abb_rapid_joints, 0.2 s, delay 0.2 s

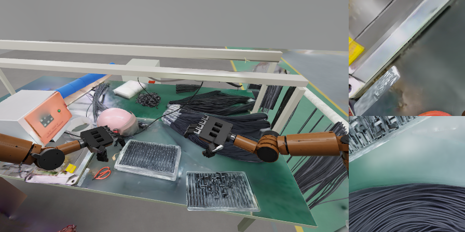R joints 148 -54 -1 69 -95 -33 -28, 628 -145 154, 14 4 -99, -93 -34 -15, 111, tips -94 -59 160, -148 -175 145, -124 -197 143, -38 -91 42, -19 -109 35. L joints -144 -42 15 82 65 -39 44, 653 384 47, -12 13 -98, 99 -8 -13, 111, tips -95 60 160, -148 176 144, -124 198 142, -36 90 43, -18 109 35. Torso joints 583. Base. Head 0 39. Camera 95 -1 787, 78 0 -63, 0 -100 0
T_ROB_R: MoveAbsJ [147.5,-54.0,-1.5,69.2,-95.1,-33.5,-27.8], vmax, fine, tool0;
T_ROB_R: g_MoveTo 110.6;
T_ROB_R: Set_thumb [-94.2,-58.7,160.4];
T_ROB_R: Set_index [-147.6,-174.7,145.4];
T_ROB_R: Set_middle [-124.0,-197.0,143.1];
T_ROB_R: Set_ring [-37.6,-90.6,41.8];
T_ROB_R: Set_little [-18.7,-109.0,35.0];
T_ROB_L: MoveAbsJ [-144.1,-41.9,15.3,82.1,64.6,-39.4,44.4], vmax, fine, tool0;
T_ROB_L: g_MoveTo 111.3;
T_ROB_L: Set_thumb [-95.0,59.9,159.7];
T_ROB_L: Set_index [-148.1,176.1,143.9];
T_ROB_L: Set_middle [-124.2,198.1,141.7];
T_ROB_L: Set_ring [-36.5,90.3,43.5];
T_ROB_L: Set_little [-18.4,109.2,34.9];
Set_torso [583.1];
Set_base [0.0,0.0,0.0];
Set_head [0.0,39.2];

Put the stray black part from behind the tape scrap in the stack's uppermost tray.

T_ROB_R: g_MoveTo 110.0;
T_ROB_R: Set_thumb [-93.4,-58.4,160.5];
T_ROB_R: Set_index [-147.3,-174.4,145.5];
T_ROB_R: Set_middle [-123.6,-196.6,143.3];
T_ROB_R: Set_little [-19.2,-109.3,34.1];
T_ROB_L: MoveAbsJ [-143.5,-42.3,15.1,80.5,67.0,-39.0,41.4], vmax, fine, tool0;
T_ROB_L: g_MoveTo 110.6;
T_ROB_L: Set_thumb [-95.0,60.0,159.6];
T_ROB_L: Set_index [-148.0,176.0,144.0];
T_ROB_L: Set_middle [-123.8,197.7,142.0];
T_ROB_L: Set_ring [-36.7,90.5,43.3];
